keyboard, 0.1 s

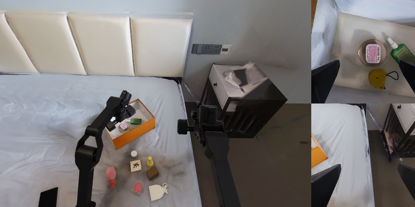R 192 561 414, 6 65 75, 100 -2 -6, 86. L -212 725 549, -19 94 28, 71 -6 71, 86. Camera 841, 0 71 70, 100 0 0

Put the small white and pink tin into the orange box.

L> a1 r19 s6 l2 x1
